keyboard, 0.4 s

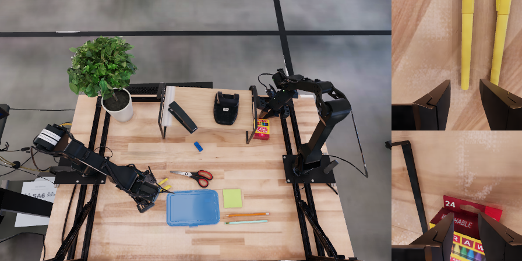R 338 1019 556, -39 91 -17, 92 38 -8, 21. L -220 1015 185, 1 100 -1, 54 -1 -84, 25. Camera 1051, 1 91 42, 100 -1 0

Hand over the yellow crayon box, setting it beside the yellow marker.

R> a2 f5 s15 x1
